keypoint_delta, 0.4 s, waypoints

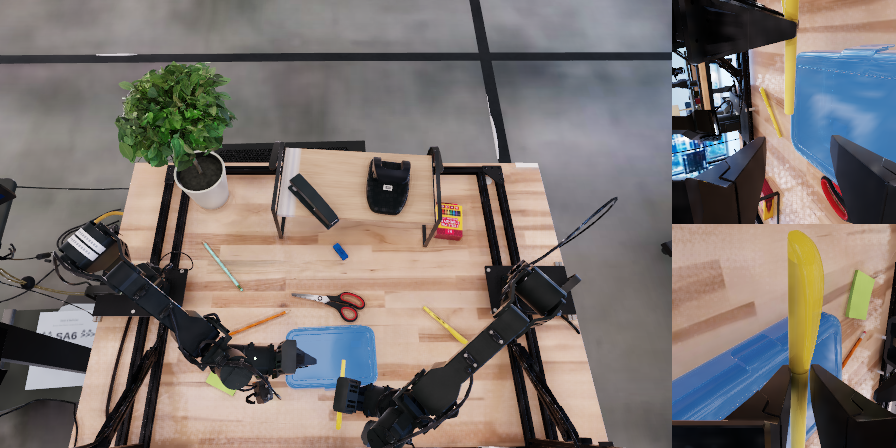R 26 942 40, -69 71 14, -70 -71 10, 9. L -53 912 104, 89 46 1, -46 89 0, 33. Camera 1051, 1 91 42, 100 -1 0

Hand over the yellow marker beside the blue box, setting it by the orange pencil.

R496503505476477500491487496 L500500500502496500498504500
